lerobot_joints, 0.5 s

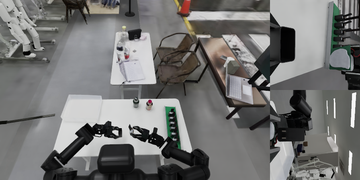R joints -32 -62 81 -102 -60 -38 25, 378 -85 248, 36 93 12, 93 -34 -11, 47. L joints -23 40 -45 -100 19 19 -52, 406 29 134, 2 -85 -52, -100 -3 1, 56. Camera -62 -56 1307, 62 -4 -78, -3 -100 3
{"right_j1.pos": -32.4, "right_j2.pos": -61.6, "right_j3.pos": 81.0, "right_j4.pos": -101.8, "right_j5.pos": -59.7, "right_j6.pos": -38.2, "right_j7.pos": 25.5, "right_grip.pos": 44, "left_j1.pos": -23.2, "left_j2.pos": 40.0, "left_j3.pos": -44.7, "left_j4.pos": -99.9, "left_j5.pos": 19.3, "left_j6.pos": 19.0, "left_j7.pos": -51.7, "left_grip.pos": 52}

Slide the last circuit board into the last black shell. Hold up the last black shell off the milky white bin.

{"right_j1.pos": -31.4, "right_j2.pos": -55.5, "right_j3.pos": 79.8, "right_j4.pos": -93.4, "right_j5.pos": -62.2, "right_j6.pos": -46.0, "right_j7.pos": 34.8, "right_grip.pos": 2, "left_j1.pos": -28.5, "left_j2.pos": 33.3, "left_j3.pos": -48.4, "left_j4.pos": -95.7, "left_j5.pos": 15.4, "left_j6.pos": 17.9, "left_j7.pos": -58.7, "left_grip.pos": 14}
